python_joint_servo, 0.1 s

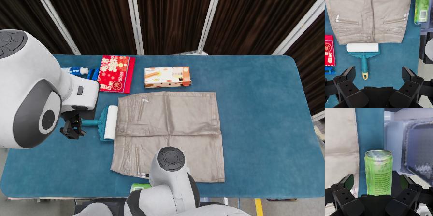R joints 29 -6 34 -169 48 156 63, 134 19 63, -24 11 -97, -97 -1 24, 85. L joints 0 -41 -1 -154 -1 113 45, 325 243 310, -2 0 -100, -100 1 2, 85. Camera 153 6 858, 37 1 -93, 4 -100 1
right.servo_j([0.513, -0.097, 0.588, -2.942, 0.838, 2.715, 1.091])
right.gripper.move(0.085)
left.servo_j([-0.002, -0.712, -0.015, -2.694, -0.011, 1.967, 0.779])
left.gripper.move(0.085)

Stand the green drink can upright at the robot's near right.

right.servo_j([0.522, -0.005, 0.604, -2.924, 0.846, 2.786, 1.079])
